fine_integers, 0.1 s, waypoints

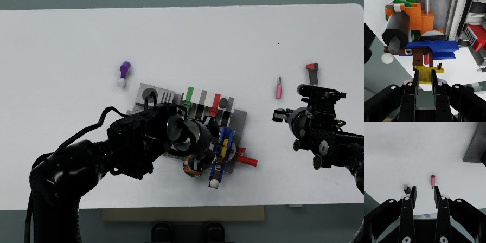R 436 -267 129, 38 -6 -92, 19 98 1, 35. L 341 -63 157, -8 -49 -87, 96 -27 7, 23. Camera 186 27 1243, 21 0 -98, -1 -100 0
43606,-26664,12876,2699,27353,-368,3485,34099,-6250,15711,21945,16304,-5191,2318

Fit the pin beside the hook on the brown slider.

48125,-25220,8376,2127,26519,-439,3362,34053,-6159,15761,21976,16354,-5228,0
